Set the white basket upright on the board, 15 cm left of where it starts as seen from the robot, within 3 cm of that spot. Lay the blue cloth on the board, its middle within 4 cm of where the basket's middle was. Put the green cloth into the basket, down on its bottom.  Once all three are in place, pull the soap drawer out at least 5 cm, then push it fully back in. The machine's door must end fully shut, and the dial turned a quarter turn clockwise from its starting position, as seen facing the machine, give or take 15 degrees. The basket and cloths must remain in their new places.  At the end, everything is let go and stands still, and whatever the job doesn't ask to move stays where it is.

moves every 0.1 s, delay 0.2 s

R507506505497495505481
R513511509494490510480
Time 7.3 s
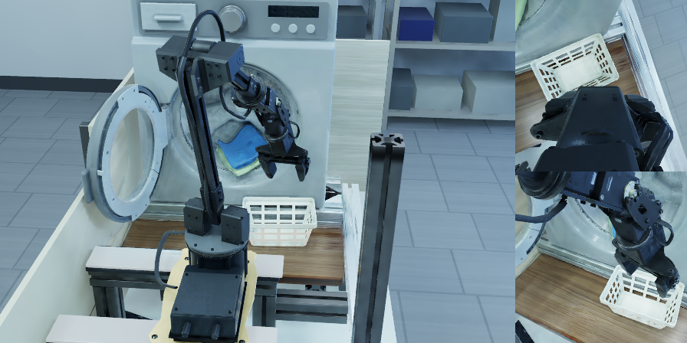C529 R517643509525593526410513542052

R524517514491487515489
R529521516488483519500
R532524518487483520500
R532524519487483521500
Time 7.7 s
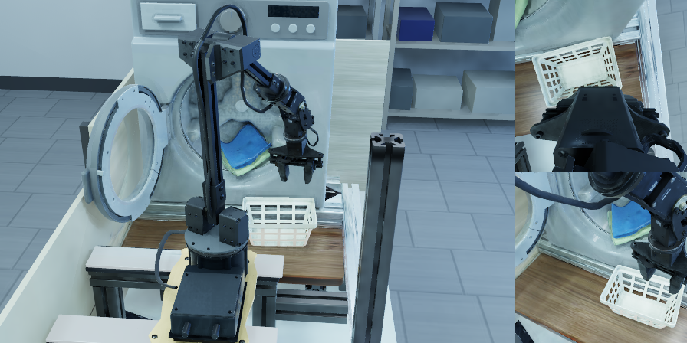C529 R523648514504598520402500522033

R521526514491488515500
R510529509495494508500
R499523503497497504500
R496518502
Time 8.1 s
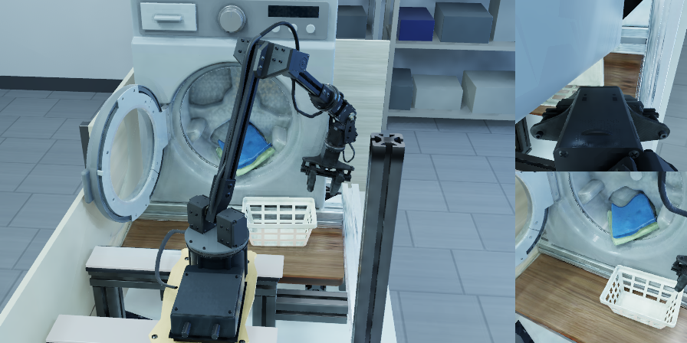C529 R533659520479598503402479503033

R496508500
R497501500
R498498501
R498498501
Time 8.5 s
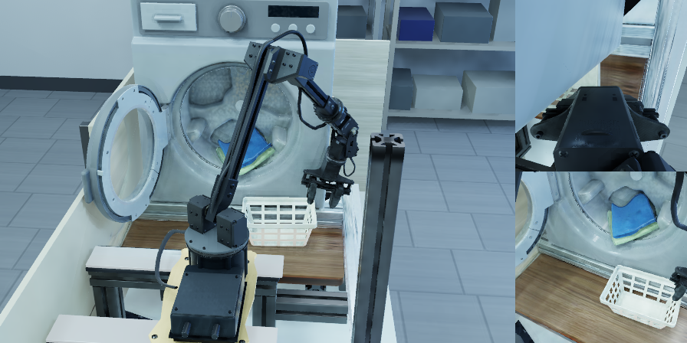C529 R533665521476597500403476502033

R498498500
R498498500
hold
hold
hold
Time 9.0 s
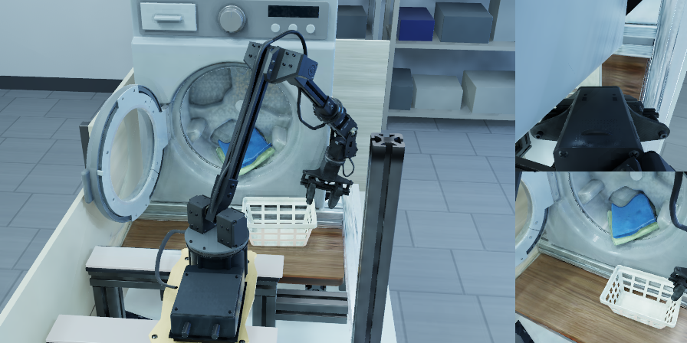C529 R532665520475597500403475502033

hold
R497510501
R495520501
R493521500
R492522498
R496513499499499501468
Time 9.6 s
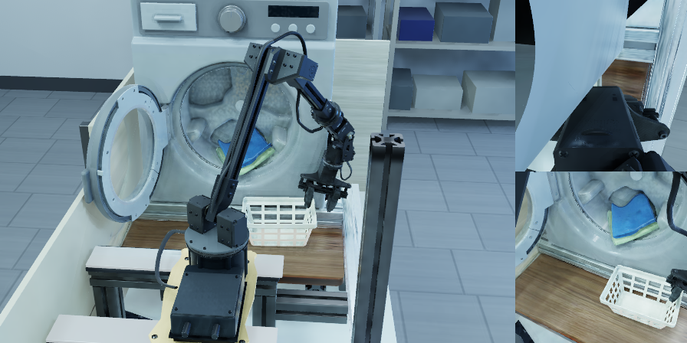C529 R531669521476597501403476502033

R498505499499499501468
R500501499500500500483
R500501500500500500495
R500501500500500500495
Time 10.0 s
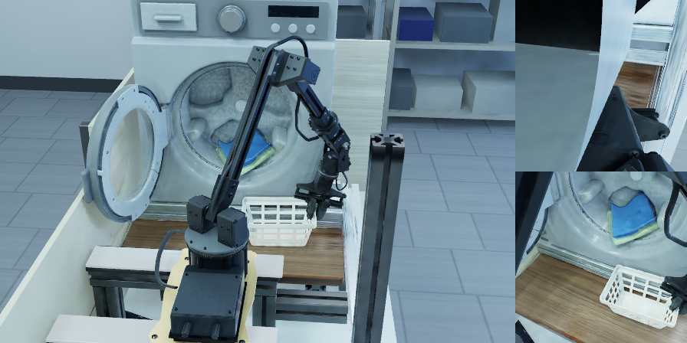C529 R530673521476597500403476501006

R500501500500500500495
R500494500
R500488500
R500491500
R501494500
R501497500
R501497500
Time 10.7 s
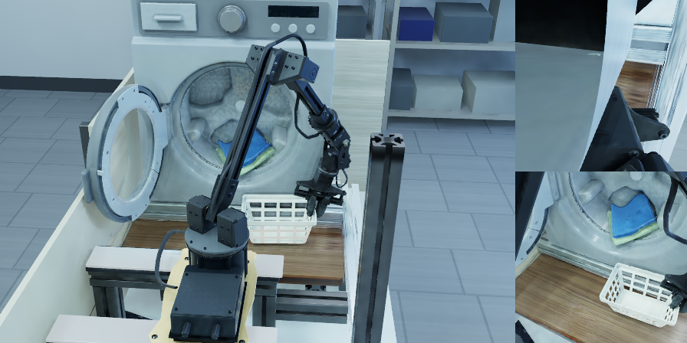C529 R530672521476597501403476501006

R500497500
R501497500
R501498500
hold
hold
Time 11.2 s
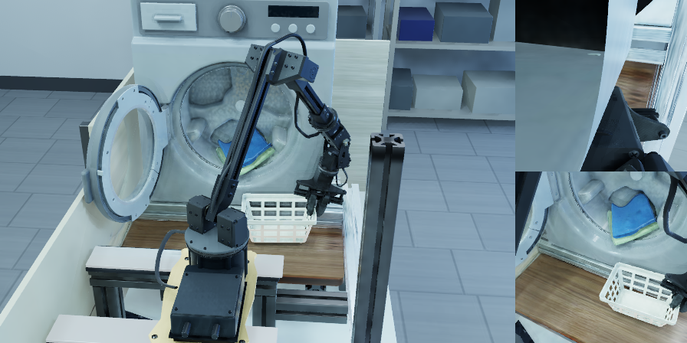C529 R530671521476597501403476501006

R486500500500501500495
R471500500
R459500501500502500495
R454501501
R453501500500502501495
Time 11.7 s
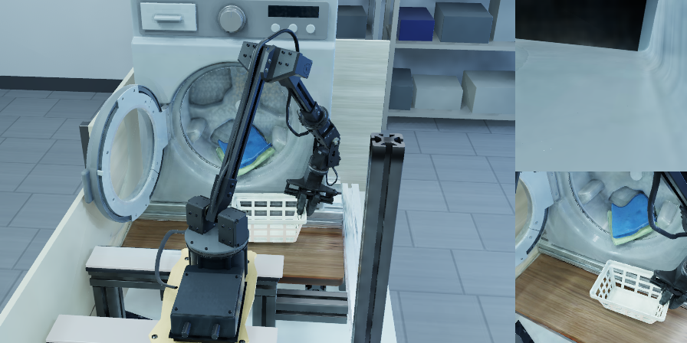C529 R523670521476597500403476501006

R454501500500503501495
R455500500500502500495
R456501499500502500495
R467503500
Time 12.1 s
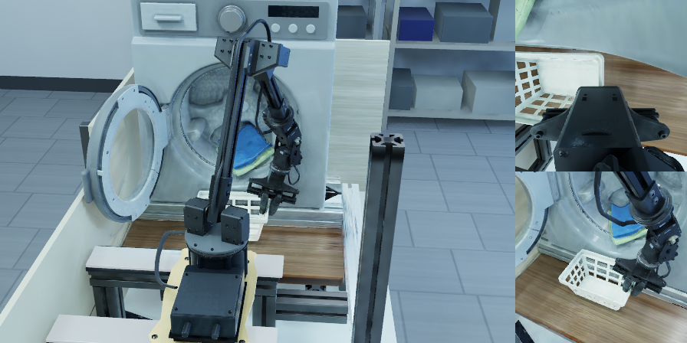C529 R505670521475597501403475506006

R478504499
R490508500
R497512499
R499509499500502500523
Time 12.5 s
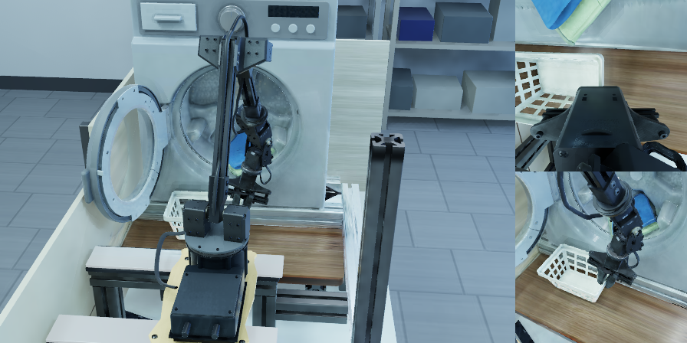C529 R493671521475597502403475506006

R499506498499502500523
R499503499499501500516
R499503499
R500503499
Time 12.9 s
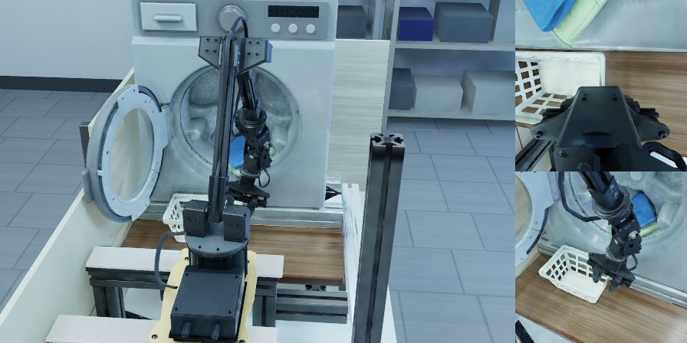C529 R492673522476597503403476508027

R500503499
hold
hold
hold
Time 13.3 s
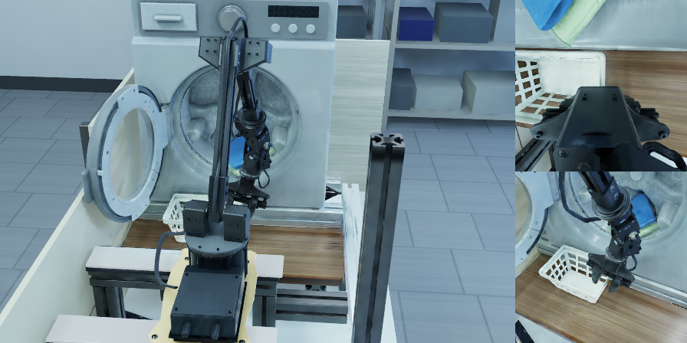C529 R492673521476597503403476508027

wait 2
R504484500
R507469500500499500500
R506466502504487495525
R504470505508478491525
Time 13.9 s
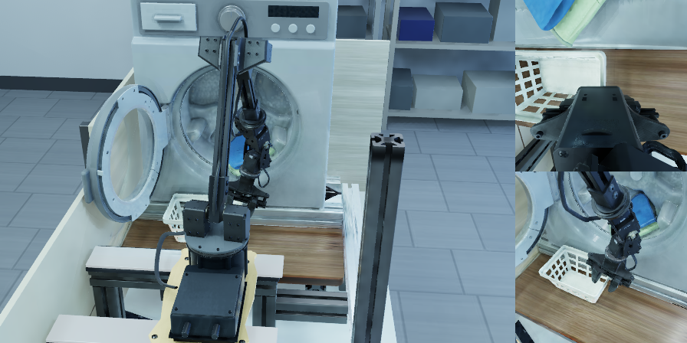C529 R492671521475597502404475509027

R499474507510471490513
R495476508511465488500
R494478509511464487500
R493478508511464488500
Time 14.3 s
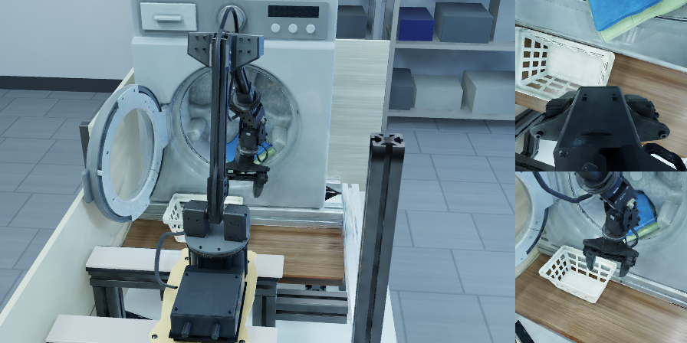C529 R493660522485599505404487476051

R493478507511464488500
R495477509512465487500
R496482512511465487500
R497486517511465487500
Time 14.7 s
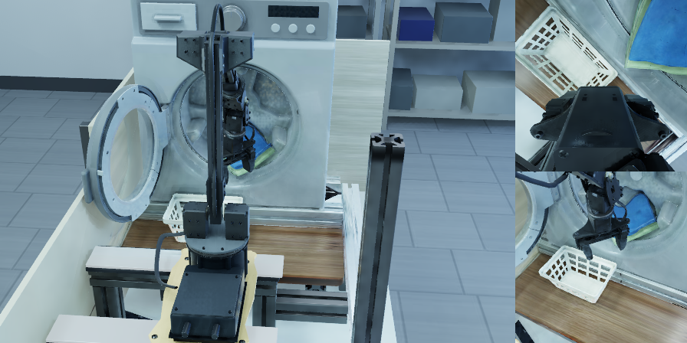C529 R490651526497599516429509430051

R500491524510469488500
R502495529509472490500
R503498525507479492500
R503501516504487495500
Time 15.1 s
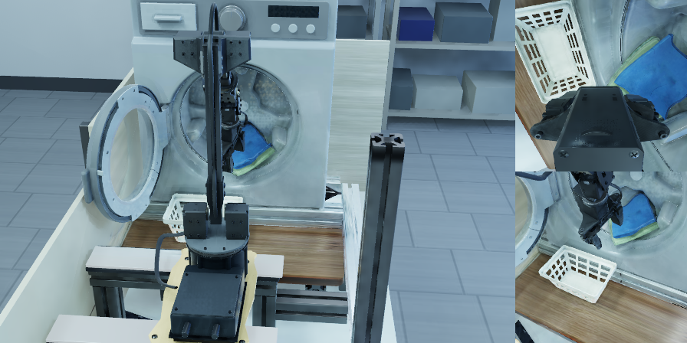C529 R489647533502595531474530408051

R502499509503493497500
R503498504
R502498502
R502498502
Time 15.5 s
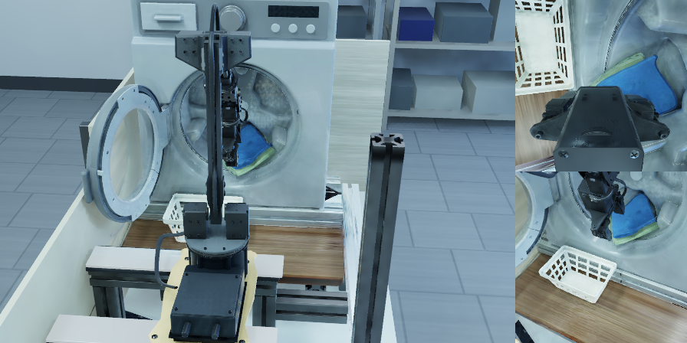C529 R489647539502593536493536407051

R502498502
R502499501
R502498501
R502499501
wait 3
R500506504
R501512507
R501517508
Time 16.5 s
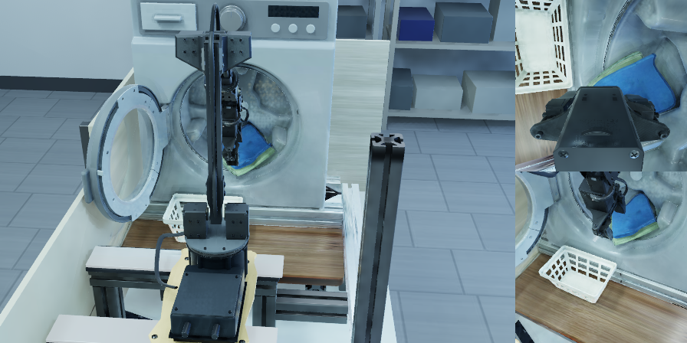C529 R490647540502593537493537407051

R501517507
R501515507
R501513507
R500508504499501500460
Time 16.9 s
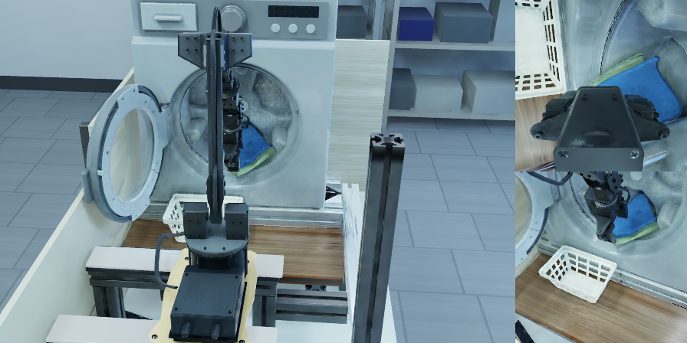C529 R490653543502593537494537407051

R500503501500501500460
R499500501500500500463
R499500502501500501470
R500500501501500501470
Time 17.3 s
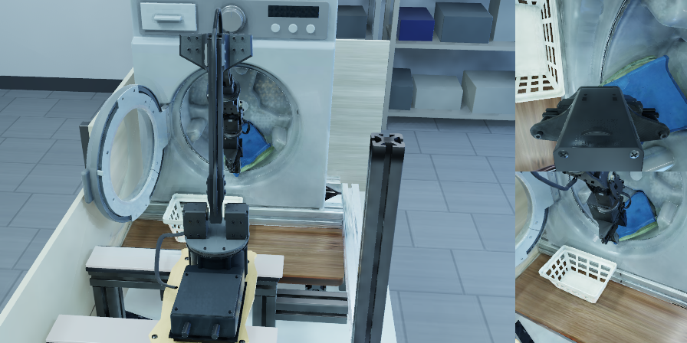C529 R490656544502593536494536407031

R500499501501501500470
R499488496
R498477490
R497475477
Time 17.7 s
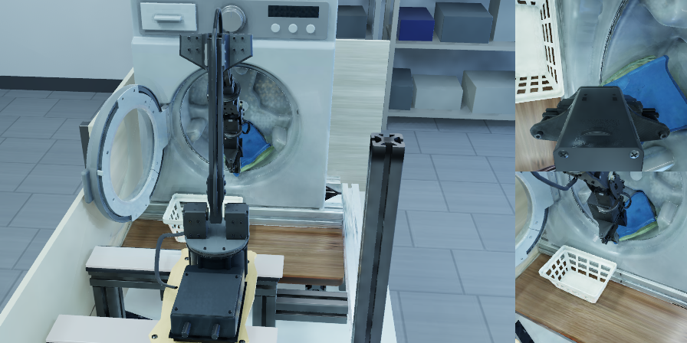C529 R490655544502593536494536407031

R497480467
R497489465
R497493470
R497497482
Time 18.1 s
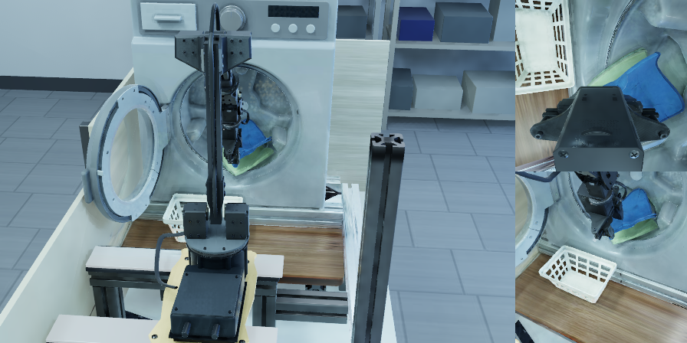C529 R490646536502592539492539408031

R498500491
R499502495
R499501496
R499501496
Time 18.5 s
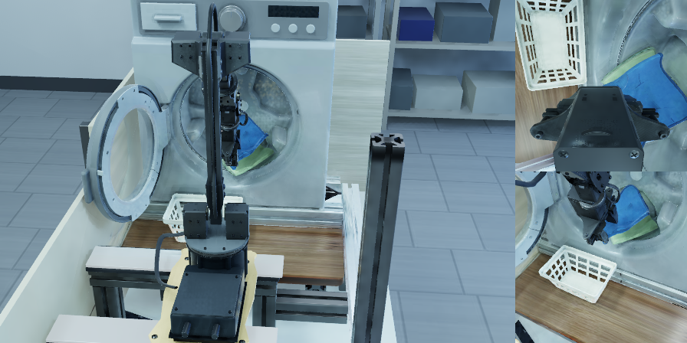C529 R490645531502592539492539408031

R499501496
R500501497
R500501498
hold
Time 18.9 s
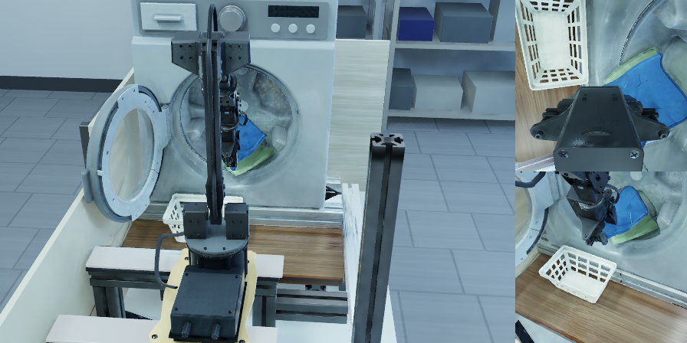C529 R489645531502592538493539408031

hold
R509505489496503501490
R518511479492507502490
R530517468488512503490
R537521461485516504490
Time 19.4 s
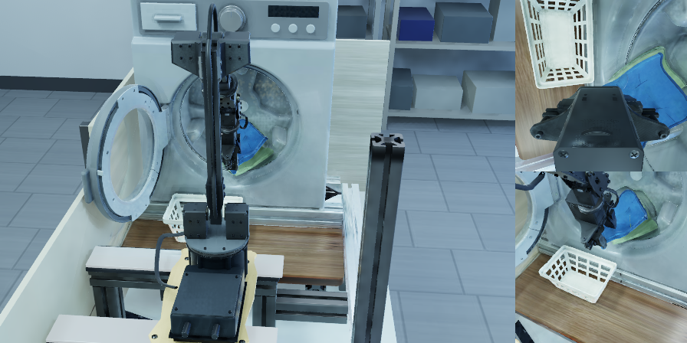C529 R491647528503594534491535407031

R532531467486517504490
R524540476487515504490
R512546487488512504490
R505547496491510503490
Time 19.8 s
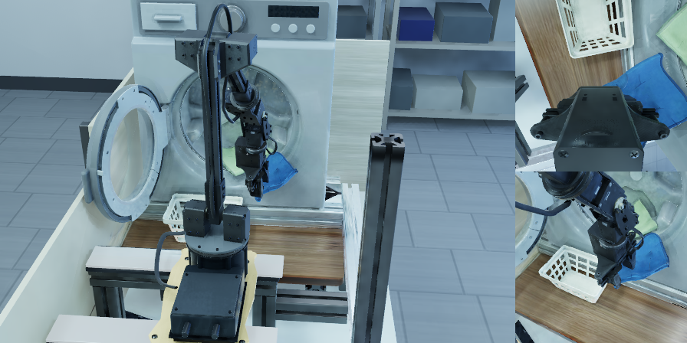C529 R503656514504599515473515405031

R500539499495506502490
R500529501498504501490
R501522502499503501490
R501520503
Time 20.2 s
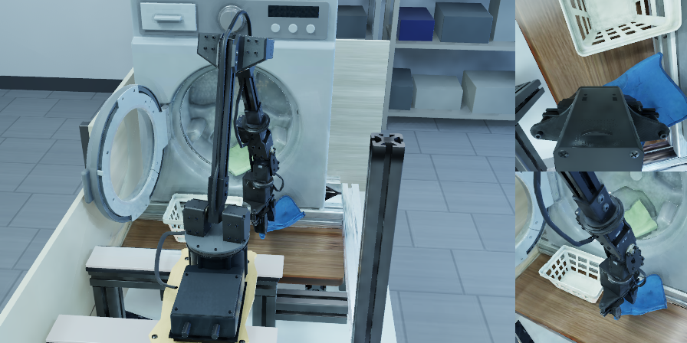C529 R505673510502600502464503407031

R501512503501501501516
R500504502501502500516
R501501503501502500513
R501501503
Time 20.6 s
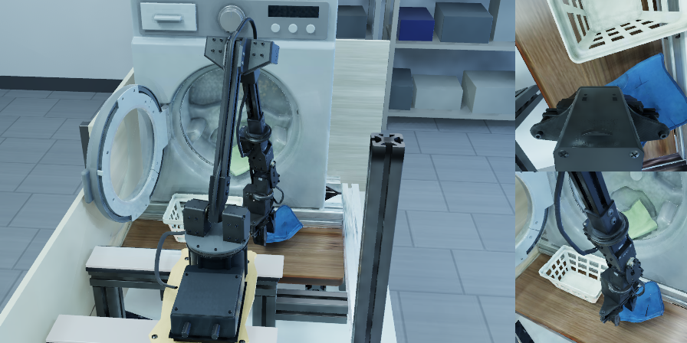C529 R505679510500600501462501407038

R502500503
R501500503
R501501501
hold
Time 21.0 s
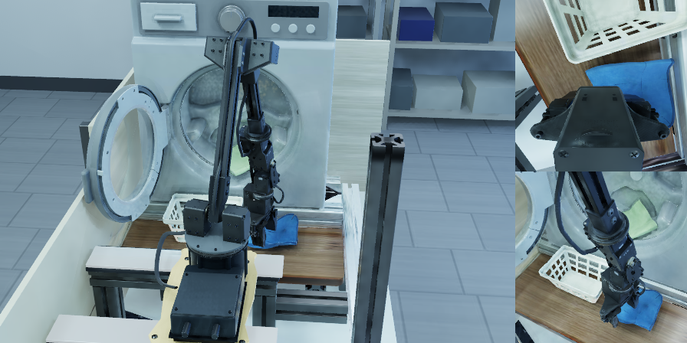C529 R505679511501600502462502408045

hold
hold
hold
R500485499501499500500
